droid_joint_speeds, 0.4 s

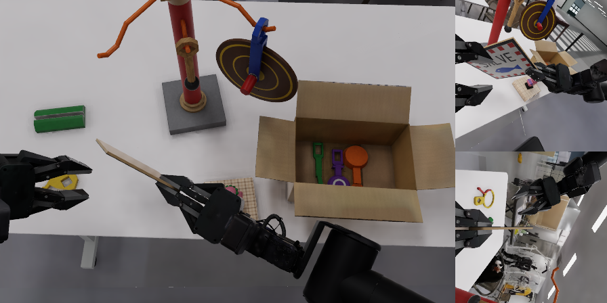R joints -25 -25 71 -89 -11 -18 -3, 368 150 186, 44 90 2, 86 -42 29, 5. L joints -9 90 -42 -103 8 -35 -20, 352 286 209, 34 -73 -59, -79 11 -60, 36. Camera 137 33 861, 40 4 -91, 9 -100 0

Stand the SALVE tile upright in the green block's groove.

[0.00, 0.00, 0.00, 0.00, 0.00, 0.00, 0.00, 1.00, -0.54, -0.56, 0.26, 0.17, 0.24, 0.41, -1.62, 0.67]
